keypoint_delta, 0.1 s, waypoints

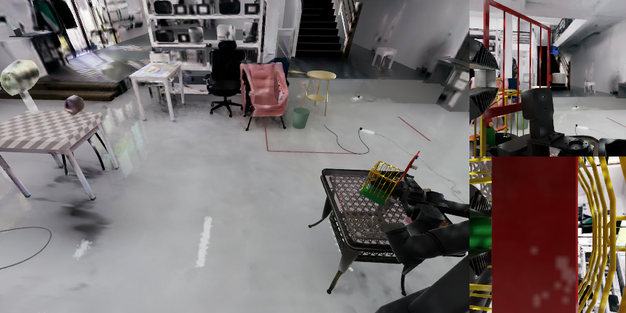R 912 964 1055, -66 9 75, 75 0 66, 35. L 942 811 885, 33 0 95, 0 100 0, 22. Camera 1055, 0 59 81, 100 0 0

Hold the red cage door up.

R500503500528501524475501478 L500499500500481500501524500
